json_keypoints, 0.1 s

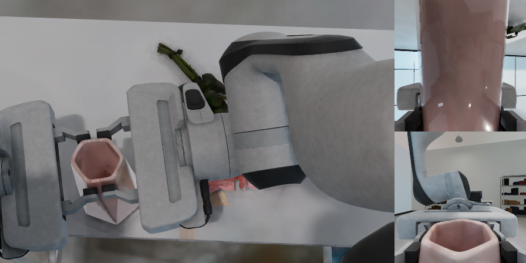R 398 120 181, -18 98 -2, 98 18 -1, 65. L 392 149 179, 23 -97 -1, 97 23 -2, 66. Camera 168 -8 911, 36 1 -93, 4 -100 0
{"right": {"points": [419.8, 2.2, 183.8, 355.9, 112.4, 181.6, 439.9, 128.0, 181.1]}, "left": {"points": [364.8, 266.1, 180.5, 434.3, 159.2, 178.2, 350.3, 139.4, 179.7]}}

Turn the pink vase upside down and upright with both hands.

{"right": {"points": [420.7, 7.8, 176.6, 357.5, 117.3, 176.1, 435.6, 133.4, 176.4]}, "left": {"points": [364.6, 271.8, 176.1, 428.4, 162.5, 175.9, 349.7, 146.1, 176.0]}}
